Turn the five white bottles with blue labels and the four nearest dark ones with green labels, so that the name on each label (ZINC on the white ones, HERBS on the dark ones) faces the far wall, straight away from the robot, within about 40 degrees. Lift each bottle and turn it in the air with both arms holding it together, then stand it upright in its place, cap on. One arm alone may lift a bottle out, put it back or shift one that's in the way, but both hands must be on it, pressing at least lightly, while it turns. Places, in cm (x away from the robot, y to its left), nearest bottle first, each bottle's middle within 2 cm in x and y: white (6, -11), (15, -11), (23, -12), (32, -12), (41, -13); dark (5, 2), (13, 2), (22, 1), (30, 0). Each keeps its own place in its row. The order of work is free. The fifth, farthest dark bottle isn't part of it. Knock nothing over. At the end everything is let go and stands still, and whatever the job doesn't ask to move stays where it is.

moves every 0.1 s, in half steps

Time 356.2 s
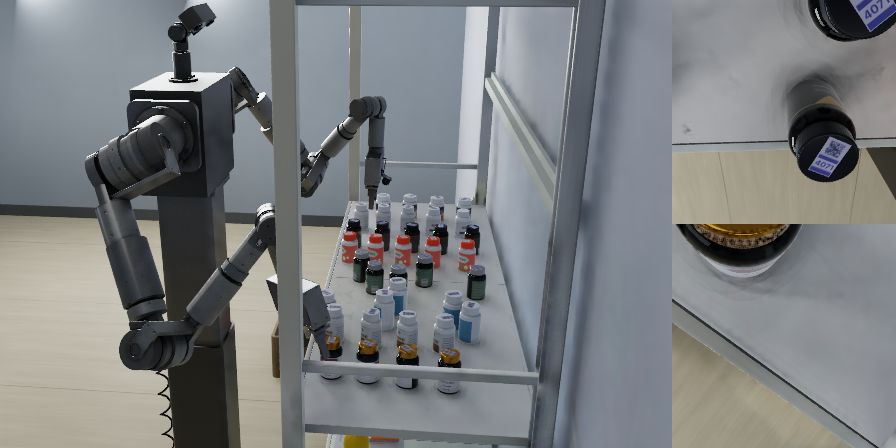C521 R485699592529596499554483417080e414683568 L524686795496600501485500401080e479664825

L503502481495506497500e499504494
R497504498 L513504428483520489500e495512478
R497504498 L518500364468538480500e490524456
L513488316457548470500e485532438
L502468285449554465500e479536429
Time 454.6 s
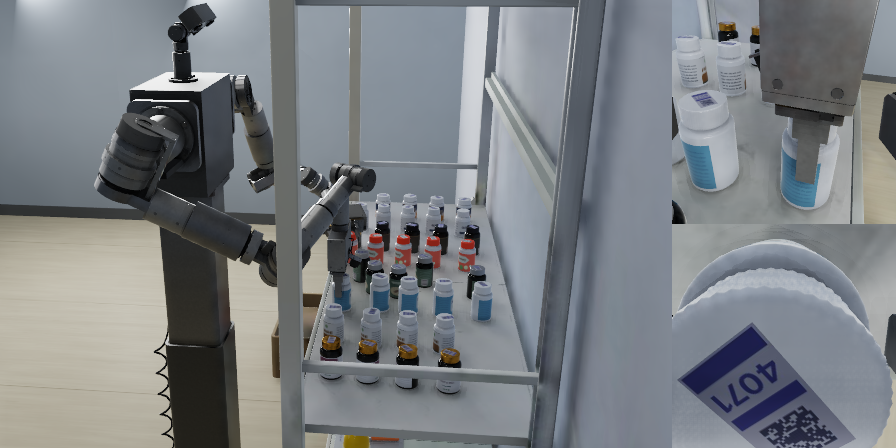C521 R498706681501600500488500401067e464662617 L502681706518513402402499482068e450673851

hold
hold
hold
R503488499
R503476499
R504472500
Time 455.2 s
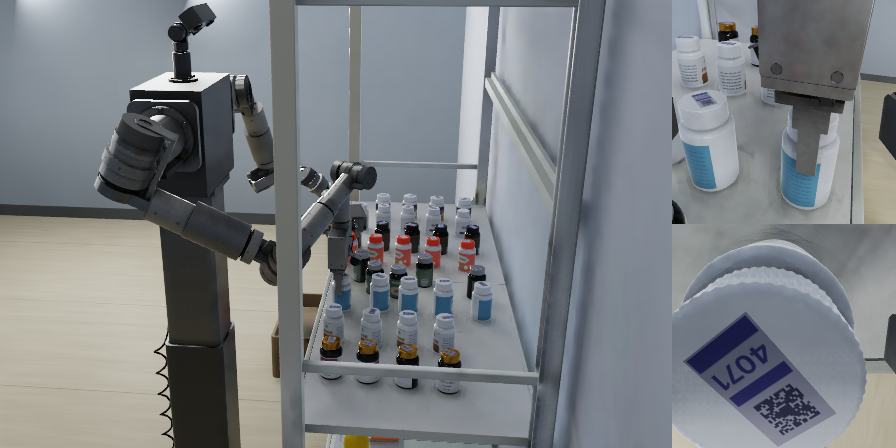C521 R498703680501600500488500401067e464662618 L502681706518513402402499482068e450673851

R504472500
R504470500e501494517
R504470500e500496519
R501472506
R503472502
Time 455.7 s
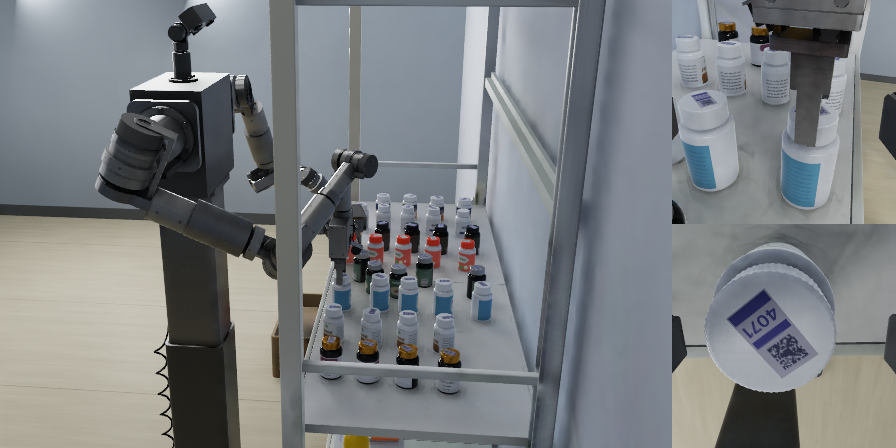C521 R499696680500600500488500401067e466659620 L502681706518513402402499482068e450673851

R504472500
R503484502500462500500
R502494501500422500500
R504500498498414499500
R505500496498416499500e510488488
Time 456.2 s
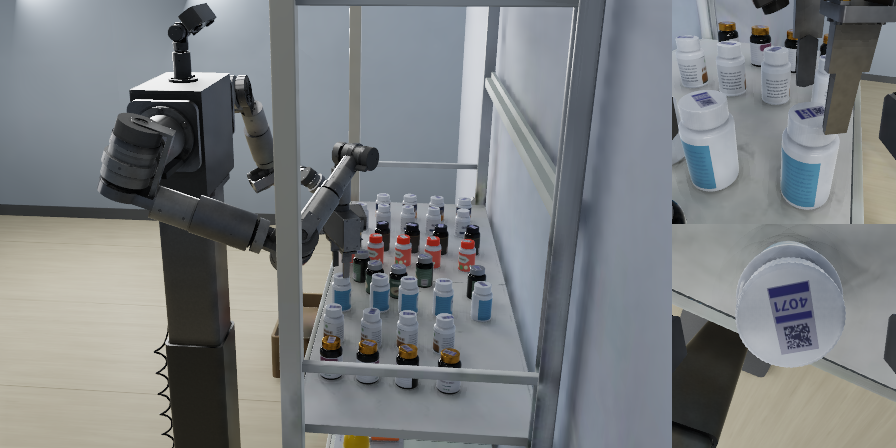C521 R499693682500600501534501406067e470655619 L502681706518513402402499482068e450673851

R503498495498414499500e506492490
R500498500500414500500
R504500498500454500500
R505500496500492500500
hold
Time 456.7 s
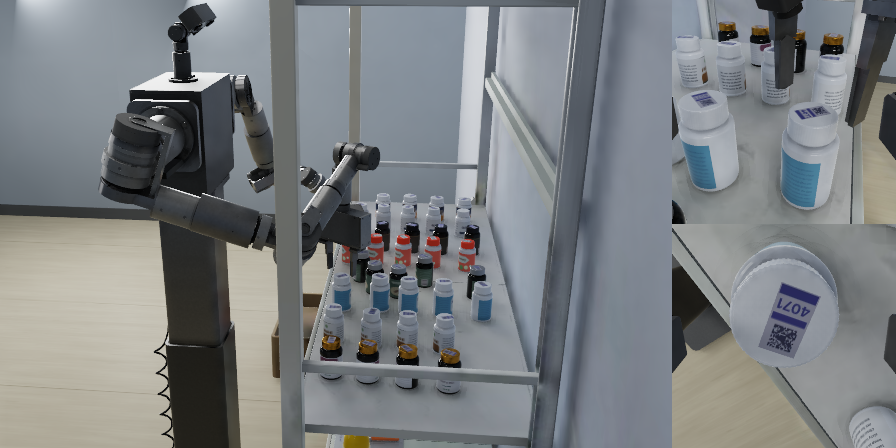C521 R499693681500600500578500438067e471653616 L502681706518513402402499482068e450673851

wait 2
R494492506512500489500 L507500507515500502500
R488484511523500479500 L515502514528500504500
R488490504518500487500 L513494509519500500500
R490490505516500489500e464546494 L517492506515500502500
R489486510521500482500e455554493 L522498510523500505500
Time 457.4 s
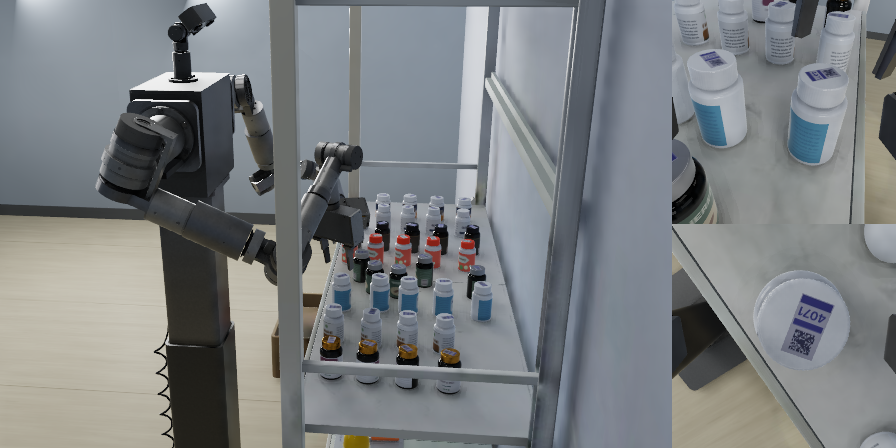C521 R497689684514598516578499438067e466660611 L505683709516533407402498483068e453673849

R482490513520500487500 L525494509522500502500
R486490507519500486500 L525492509521500501500
R487486509522500483500 L527496510525500502500
R487488506519500486500e458540480 L523494508521500501500
R484496506521502482500e443550473 L522492510525500502500
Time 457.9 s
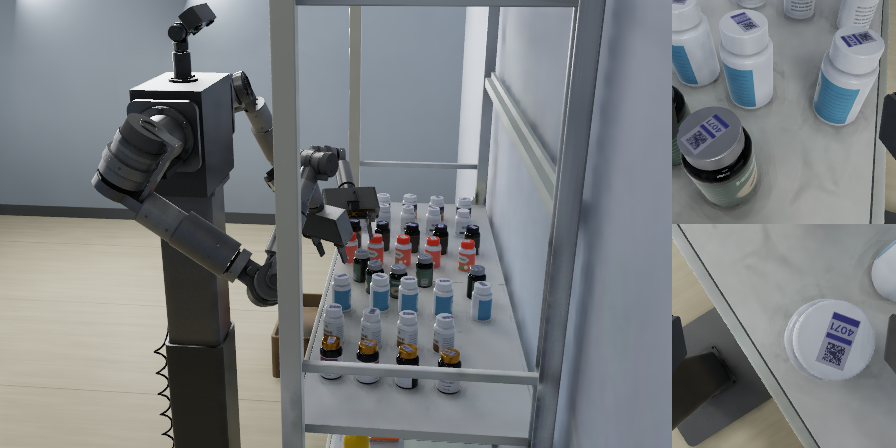C521 R494685687528590534578499438067e456670605 L511683713515553416402499482068e465668844

R479500515528500478500 L521496516533500504500
R477506509530500479500 L514490516533502504500
R479506508528502478500 L505492518533502504500e558468457
R487506501515502488500 L506490509519500500500e525494464
R484510499514500490500 L499488502516500501500
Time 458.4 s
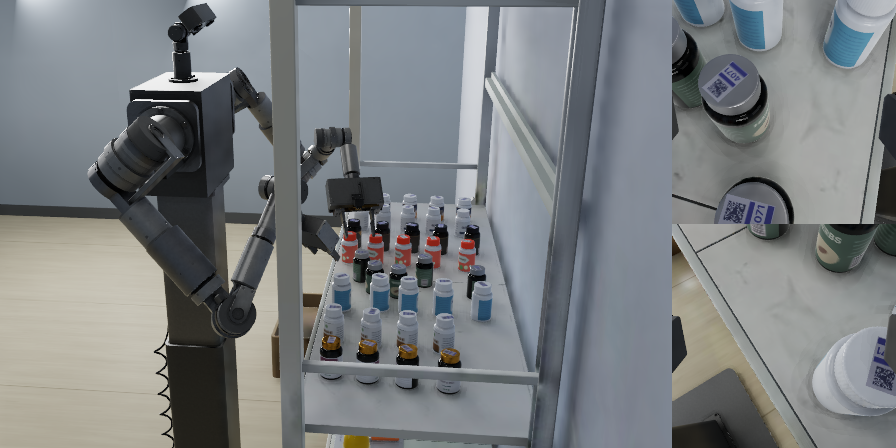C521 R490684691543573554578500437067e438682594 L512682717511574433402499482068e479660836

R487500509522500483500 L494498513524500503500
R485508502516500489500 L497494508518502502500
R485510502515500488500 L497496508518500502500e521498456
R487504506517500485500 L498498511521500504500e520502446
R485510502516500489500 L496494502518502505500
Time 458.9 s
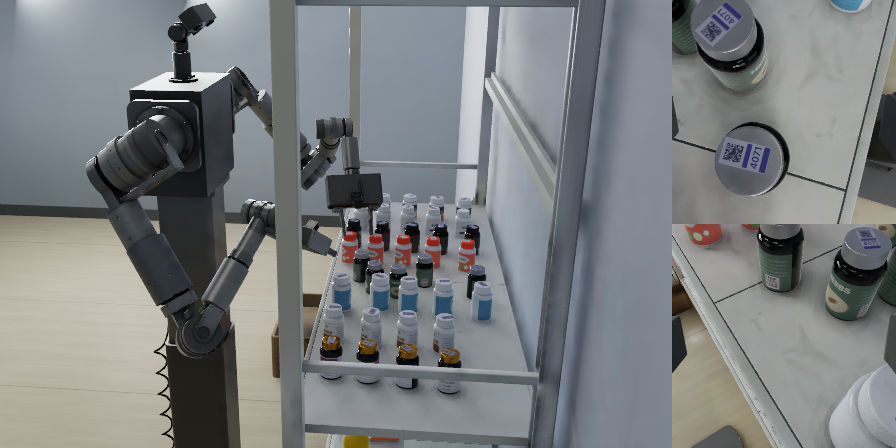C521 R488683693552555565578500438067e421688584 L511683721508586449402499482068e486656826

R488508500510500495500 L501494503512500500500
R488500500515502488500e427512480 L504488505521500501500e525486450
R490486505526500478500e402512468 L504486509532500506500e538472422
R488492500529500481500 L503474495532500506500
R494496494527502479500 L504474493533500504500
